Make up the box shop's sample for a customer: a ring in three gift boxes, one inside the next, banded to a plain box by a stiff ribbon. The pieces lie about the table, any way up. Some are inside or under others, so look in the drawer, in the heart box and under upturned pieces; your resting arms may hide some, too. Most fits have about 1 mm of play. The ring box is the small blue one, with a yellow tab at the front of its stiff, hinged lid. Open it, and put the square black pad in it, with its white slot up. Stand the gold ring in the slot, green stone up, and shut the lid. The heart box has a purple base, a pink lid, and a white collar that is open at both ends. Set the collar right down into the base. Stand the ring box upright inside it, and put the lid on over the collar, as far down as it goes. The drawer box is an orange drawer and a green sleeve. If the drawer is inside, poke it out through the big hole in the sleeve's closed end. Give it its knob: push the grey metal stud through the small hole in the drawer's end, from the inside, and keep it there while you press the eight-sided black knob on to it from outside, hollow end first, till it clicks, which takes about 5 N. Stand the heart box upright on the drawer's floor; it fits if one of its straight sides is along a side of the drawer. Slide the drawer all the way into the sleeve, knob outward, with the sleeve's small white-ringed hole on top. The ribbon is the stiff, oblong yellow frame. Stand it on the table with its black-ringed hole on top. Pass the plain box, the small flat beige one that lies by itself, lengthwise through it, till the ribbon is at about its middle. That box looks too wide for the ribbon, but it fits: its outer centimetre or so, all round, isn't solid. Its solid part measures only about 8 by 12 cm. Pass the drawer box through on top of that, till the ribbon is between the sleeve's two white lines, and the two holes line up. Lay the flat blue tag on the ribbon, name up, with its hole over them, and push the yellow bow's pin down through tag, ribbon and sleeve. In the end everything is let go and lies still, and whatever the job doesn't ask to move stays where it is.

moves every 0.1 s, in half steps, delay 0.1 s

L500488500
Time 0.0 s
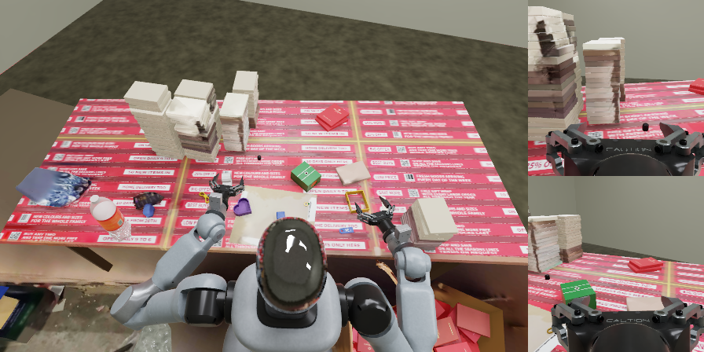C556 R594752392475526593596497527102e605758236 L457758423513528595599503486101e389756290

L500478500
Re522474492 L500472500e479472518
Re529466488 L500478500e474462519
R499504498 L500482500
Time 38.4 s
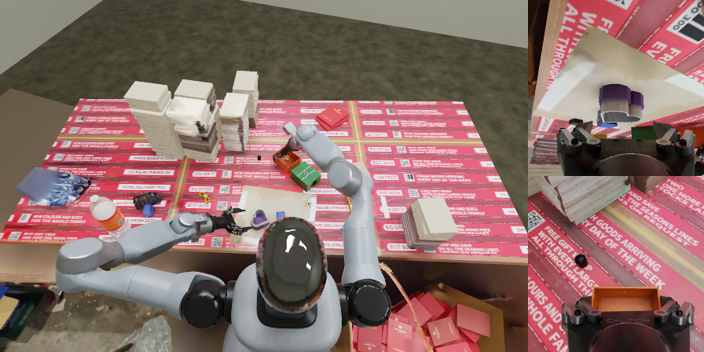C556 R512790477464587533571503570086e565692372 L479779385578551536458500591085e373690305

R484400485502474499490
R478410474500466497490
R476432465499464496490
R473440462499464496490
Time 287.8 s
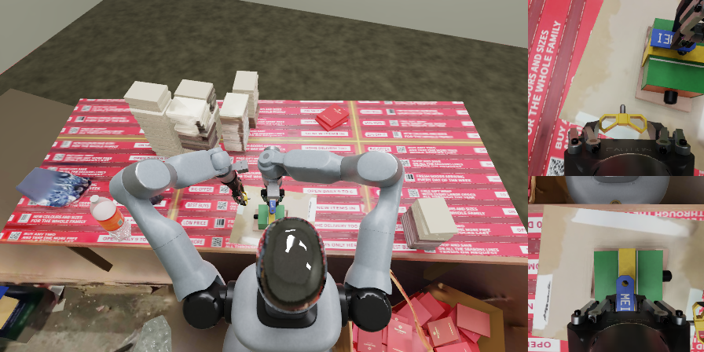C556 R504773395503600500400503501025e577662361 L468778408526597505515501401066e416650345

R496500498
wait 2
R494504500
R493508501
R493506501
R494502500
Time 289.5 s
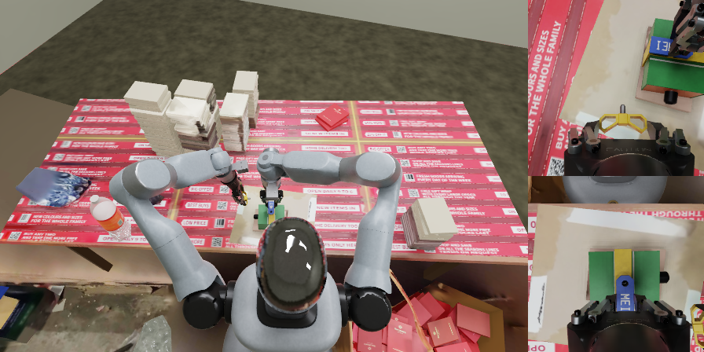C556 R503775395503600500400503501025e577664363 L468778408526597505515501401066e416650345

hold
hold
R504500502
R504500502
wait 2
R503500500500500500514
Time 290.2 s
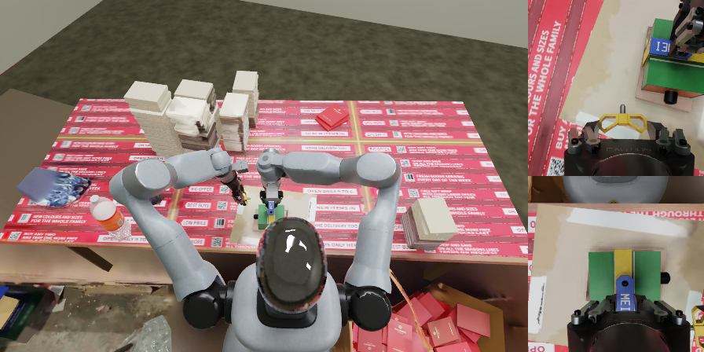C556 R503776395503600500400503501025e578666363 L468778408526597505515501401066e416650345

R503500500500500500510
R502500499500498500507
hold
hold
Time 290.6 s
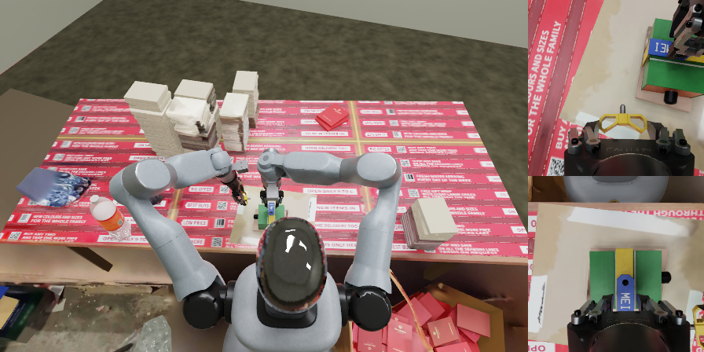C556 R503775395503600500400503501034e578666363 L468778408526597505515501401066e416650345

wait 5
R500490500 L502498499501504502490
R503482500500502500500 L503496497504508502490
R526478496507510505500 L508490494514518504490
R547480494512516511500 L511488491519526507490
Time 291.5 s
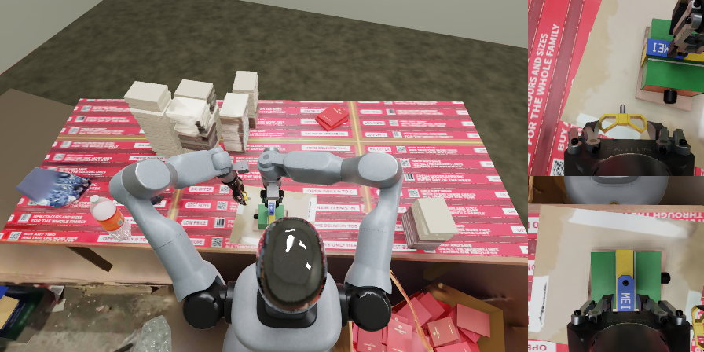C556 R504773395502600500400502502034e581665362 L469777409525597507510505401066e417649344

R566494485515518511500 L514488486518528506490
R571508482516520513500 L512492487518526506490
R560512478512516511500 L509494489512520505490
R560512478513516510500 L512494487514522507490
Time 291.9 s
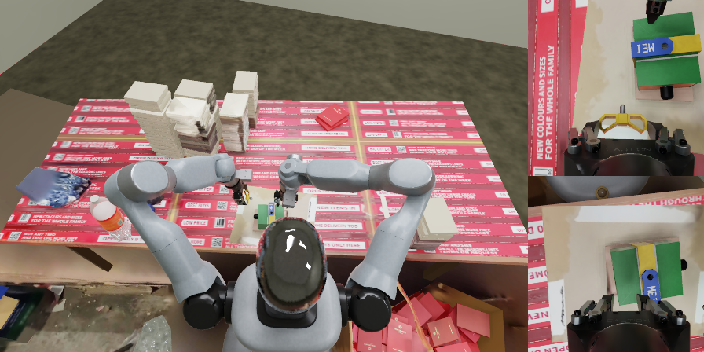C556 R516772394493599512402491516034e598663354 L471774408522596516491518402066e417645341

R564512482515518511500 L513492491519528507490
R547510481508512506500 L511494488513518502490
R525506486503506503500 L508496488512518505490
R516504494505504503500 L511494491519526507490
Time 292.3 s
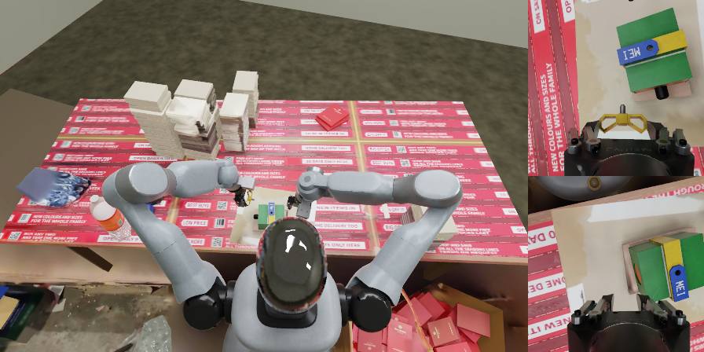C556 R526774391488597521404483524034e612665346 L473772408521594525474530408066e418642338

R514504498504504502500 L515492484522532507490
R506502495 L514494483521532509490
L515494484521532509490
L515494484522532507490
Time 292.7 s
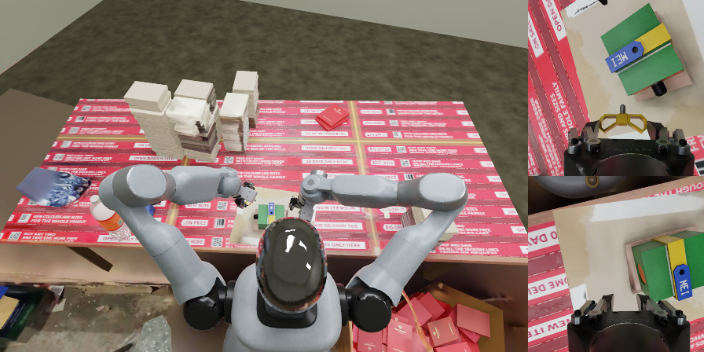C556 R527774390488597523405482526034e614666344 L477770406523591534454541421066e418639335

L514494483521530506490
L514496483519530507490
L514496486521530509490
L515494484522530507490
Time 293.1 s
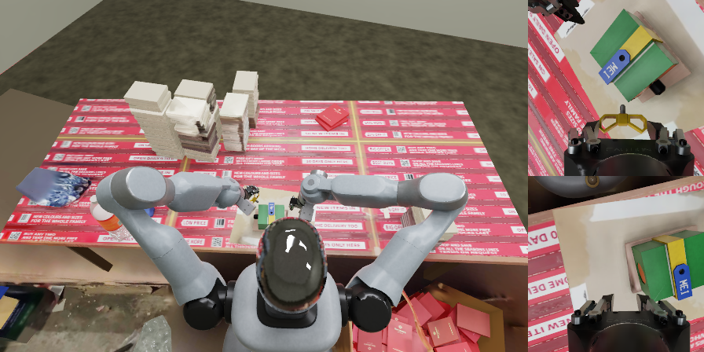C556 R528774391488597523405482526034e614665344 L481767405527585544434550444066e420636332

L514494486522530507490
L514496486521530509490
L512496487521530509490
L512496487522532507490
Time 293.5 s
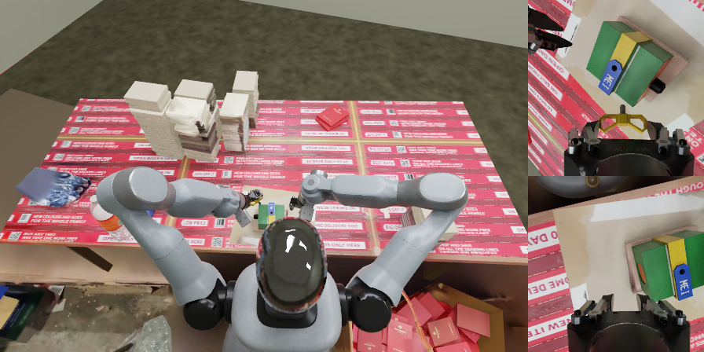C556 R528774391488597523405482526034e614665344 L485765403534579551421554469066e421635331

L512498487522530507490
L512498487522530507490
L514498486521530509490
L512500487521530509490
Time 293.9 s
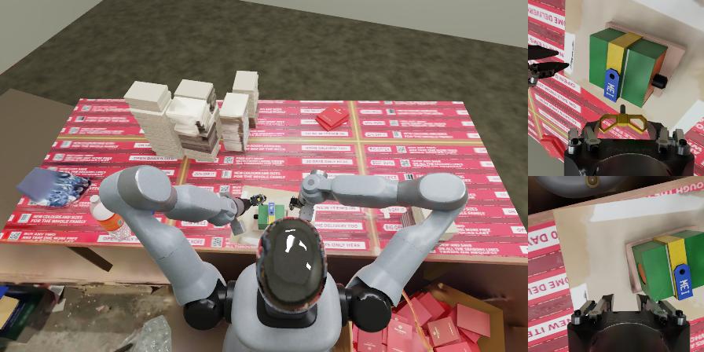C556 R528774391488597523405482526034e614665344 L488763401541572555415553494066e424634331

L514498488522530507490
L511500488522530507490
L512500487521530509490
L512502487521528509490
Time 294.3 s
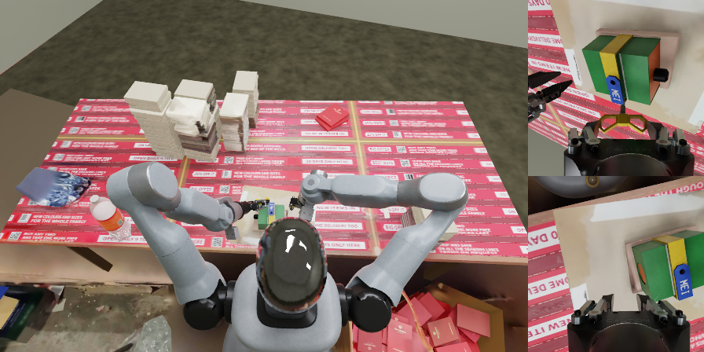C556 R528774391488597523405482526034e614665344 L492762398550565557414546522066e427633333

L512500487522530507490e500510516
L511502485521530509490e490514516
L511500491522528507490
L512500492522530507490
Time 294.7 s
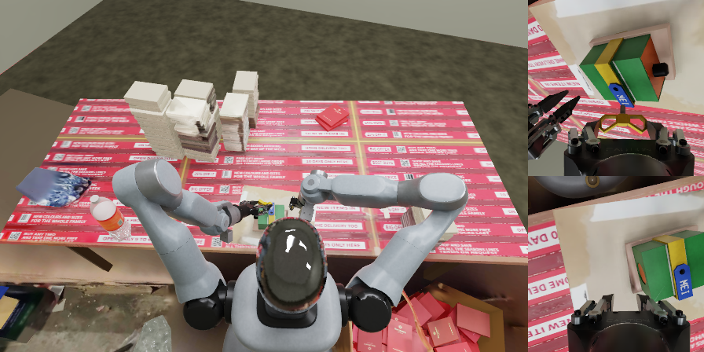C556 R528774391488597523405482526034e614665344 L496761395559559555420535548066e428635336

L511502491522530507490e489516515
L510500494522530507490e476518512
L512500495521528506490
L512500495522528507490
